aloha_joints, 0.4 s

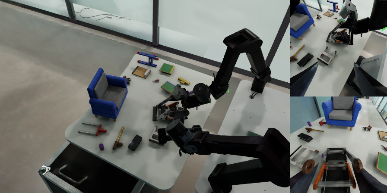R joints 50 122 40 54 26 14, 336 11 63, 82 35 -45, 39 -92 0, 85. L joints -10 61 20 -9 33 34, 237 166 131, 43 -63 -65, -83 -56 0, 93. Camera 58 757 1024, 32 -58 -75, -88 -48 0
[-0.169, 1.058, 0.353, -0.159, 0.577, 0.590, 0.99, 0.876, 2.126, 0.700, 0.941, 0.449, 0.242, 0.91]

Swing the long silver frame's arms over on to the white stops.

[-0.169, 1.058, 0.353, -0.159, 0.577, 0.590, 1.00, 0.874, 2.127, 0.702, 0.913, 0.439, 0.239, 0.88]
